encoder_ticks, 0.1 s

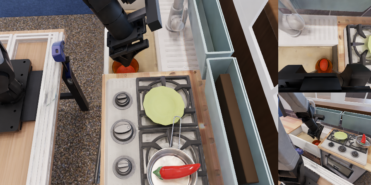R joints 24 95 46 -18 13 22, 285 104 -10, 43 -6 -90, -2 -100 5, 47. Camera 299 -272 506, 3 45 -89, 100 -7 0
2324,3132,2570,1838,2199,2297,47

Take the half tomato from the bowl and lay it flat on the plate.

2331,3152,2561,1857,2203,2303,46
